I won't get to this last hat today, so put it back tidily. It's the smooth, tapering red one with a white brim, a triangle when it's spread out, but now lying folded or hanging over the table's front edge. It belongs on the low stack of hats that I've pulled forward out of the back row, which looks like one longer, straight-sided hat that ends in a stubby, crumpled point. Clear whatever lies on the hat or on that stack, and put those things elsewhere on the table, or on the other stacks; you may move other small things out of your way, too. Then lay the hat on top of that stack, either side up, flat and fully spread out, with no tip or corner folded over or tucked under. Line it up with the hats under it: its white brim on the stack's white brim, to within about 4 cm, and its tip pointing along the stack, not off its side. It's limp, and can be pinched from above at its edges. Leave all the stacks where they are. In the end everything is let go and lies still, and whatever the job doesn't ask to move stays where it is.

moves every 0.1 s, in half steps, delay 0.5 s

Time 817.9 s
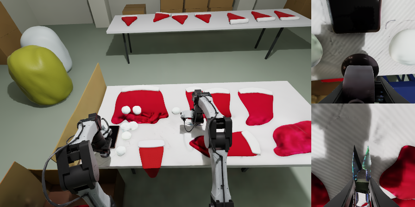C546 R557705400500600506507494600021 L424698350500600499600499493039

L492518499
L492520499
L492516497
L492510497
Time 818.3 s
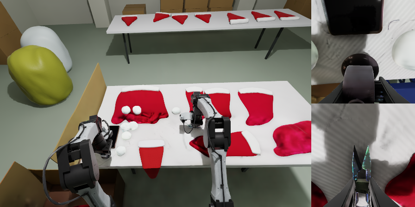C546 R557710399500600503506497600021 L424702350500600499600499493039

L492504497
R502496502 L492502499
R502496502 L492502499
R502496502 L494502499
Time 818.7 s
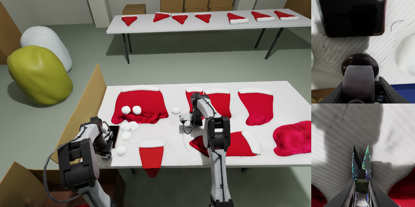C546 R556711398500600502506498600021 L424705350500600499600499493039

R502496502 L496500498
R502496502
R500496502
R500496502
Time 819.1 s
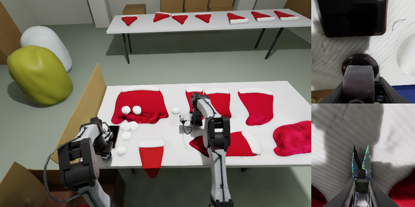C546 R556711398500600502506498600021 L424705350501600499600499493039

R500496502
hold
hold
hold
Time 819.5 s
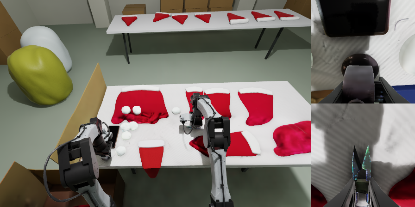C546 R557711398501600502506498600021 L424705350501600499600499493039

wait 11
R500502502 L500504500
R500506502 L500508500
R500504502500500500517 L500508502500500500522
R500506498500500500517 L500504502500500500522
R500504498498500500511 L500504502500500500513
R500504498
R500506498
R500504500
R500504500
R500504500
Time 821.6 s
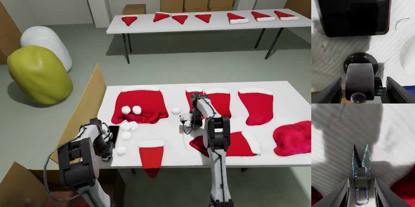C546 R557711399501600503506497600036 L424706350501600499600499493059

R500506500
R500506498
R500508496
R500508498
R500508498
R500508498
R500506498
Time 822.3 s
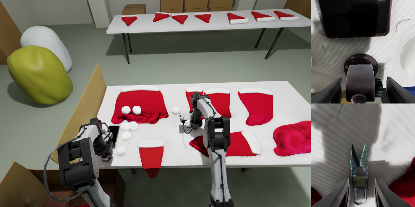C546 R557710399501600503506497600036 L423706350501600499600499493060

hold
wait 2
R498466498 L500472500
R496428498 L500444500
R471422497 L499418506
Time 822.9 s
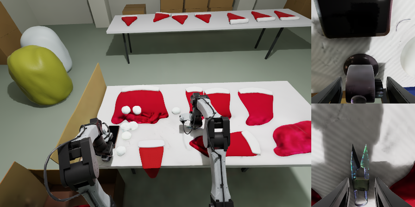C546 R557711399501600503506497600036 L423707350501600499600499493060

R447436494508498501500 L493398525513500505500
R450458488 L491414529515500506500
R442460483506498501500 L495424525515500504500
R437460477508500501500 L498430516510500503500
R428460470508502501500 L500424514513500505500
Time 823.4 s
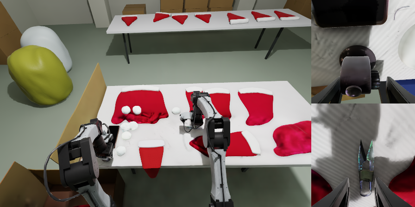C546 R556705397501600500506500600036 L424705347502600493600497493060

R416462470508500501500 L502422516515500504500
R416466468508500501500 L506422513515500504500
R422468467506502501500 L507426511513500505500
R424468467506502501500 L509426509513500505500
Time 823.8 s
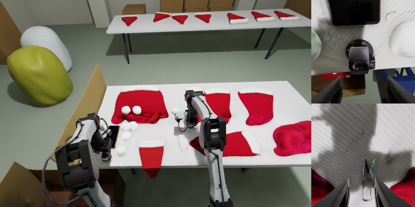C546 R548704396501600498504502600036 L424696348502600494600498493060

R424468469508502501500 L511426511513500505500
R422468469508502501500 L511426511515500504500
R422468469508502501500 L511428509515500504500
R424468469508502501500 L513428507513500505500
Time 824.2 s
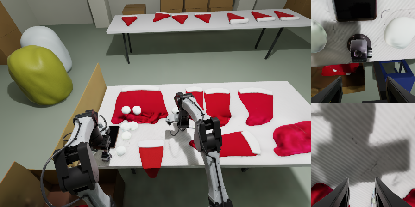C546 R535703391501600498501502600036 L424689347502600493600497493060

R426468471506504501500 L515428506512500503500
R426468471506504503500 L509440509512500503500
R423468477508504503500 L505454509513500505500
R425472479508502503500 L505464507513502505500
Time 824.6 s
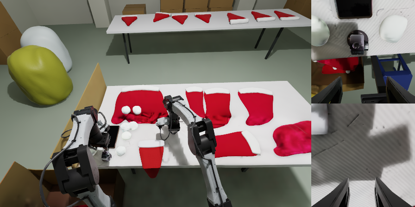C546 R519703385502600498498502600036 L425682347502600494600498494060

R446478486506502503500 L507466507510502503500
R458492489 L505466505510502503500
R465498490 L505466505510502503500
R467500492 L503472506510500503500
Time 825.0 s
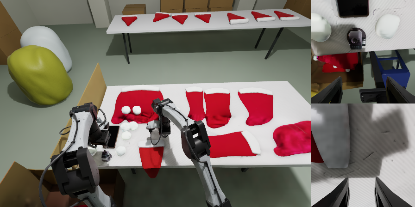C546 R506702379502600499497501600036 L427676346502600494600498494060

R467500490 L502482504506500501500
R471496491 L502494502
R477496495502502500500
R481496496
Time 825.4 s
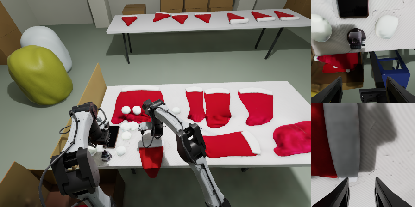C546 R496699376500600501496499600036 L427675347501600495600498494060

R481498496
R483498494
R483498496502500500500
R490498497
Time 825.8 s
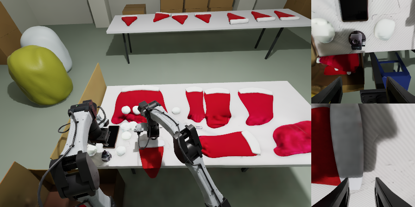C546 R491699374500600501496499600036 L427672347500600499600500493060

R494498501
hold
hold
hold
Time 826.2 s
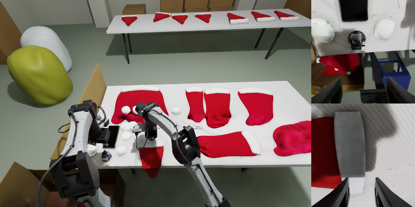C546 R488699373500600501497499600036 L427672347500600499600500494060

R498514498500502498500
R496528497498504498500
R497534494
R499538492
R505538489496502497500
R505536489496502497500
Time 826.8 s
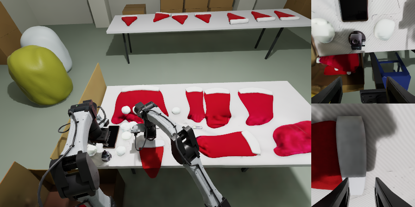C546 R487699373500600501497499600036 L427672347500600499600500494060

R505528489
R505528489
R505528489
R505528491
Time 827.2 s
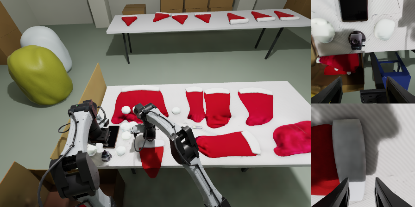C546 R486702374500600502498498600036 L427672347500600499600500494060

R505528491
R507524489
R507520489496500497500
R505514491
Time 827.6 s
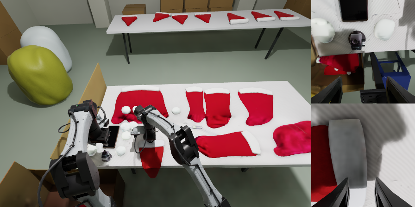C546 R486706373500600501499499600036 L427672347500600499600500494060

R505512491
R505512491
R505512491
R503510494
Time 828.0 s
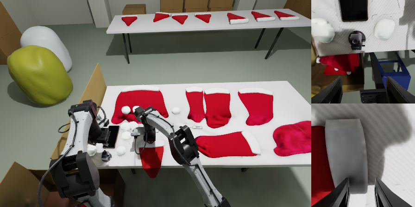C546 R486708373501600501499499600036 L427672347500600499600500494060

R503508494
R503506494
R503504494
R502502496
hold
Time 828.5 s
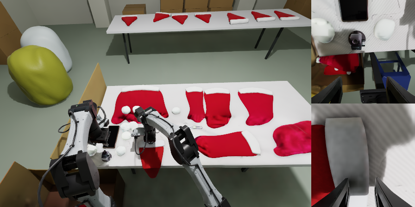C546 R486709373501600500499500600036 L427672347500600499600500494060

hold
hold
R500498500500500500464
R500500500500500500464
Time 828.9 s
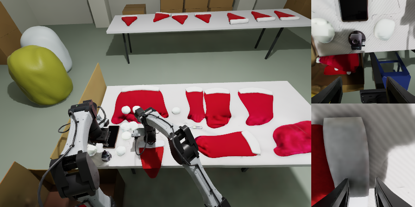C546 R486710372501600500499500600036 L427672347500600499600500494060

R500500502500500502487
R498498504500500502493
R498498504500500502493
R498498504500500502493
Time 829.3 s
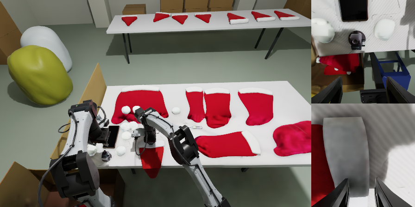C546 R487710372502600500499500600036 L427672347500600499600500494060

R498498504
R498498502
hold
hold
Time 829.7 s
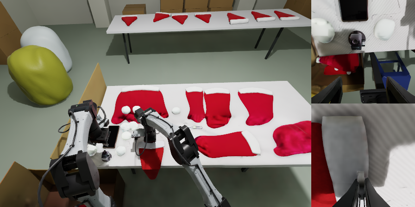C546 R487710372502600499499501600009 L427672347500600499600500494060

hold
hold
hold
hold
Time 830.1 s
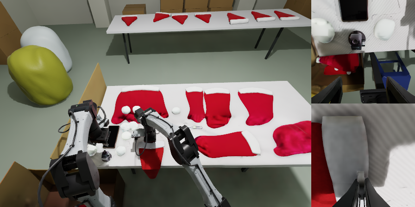C546 R487710372502600499499501600009 L427672347500600499600500494060

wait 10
R525492487504508500493
R549486470510516501493
R556484463508516499493
R575482455507520493493
R584478464513524494493
R583476468511524493493
R585474472515524490493
